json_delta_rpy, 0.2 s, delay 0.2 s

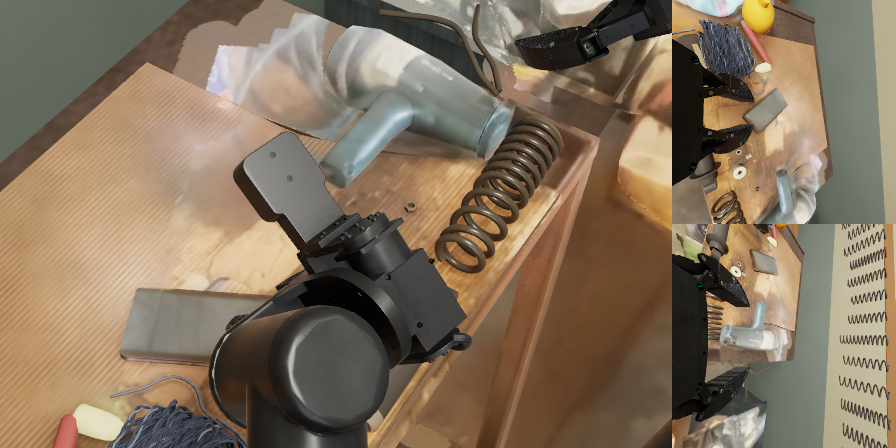R 374 -229 196, 81 12 -57, 16 -99 1, 105. L 418 158 122, 60 -16 -79, -23 -97 2, 43. Camera 83 561 885, 35 -53 -78, -84 -55 0

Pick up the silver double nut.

{"left": {"position": {"x": 2.5, "y": -23.9, "z": -12.9}, "rotation": {"roll": 1.5, "pitch": 5.4, "yaw": 0.5}, "grip": 0.22}}
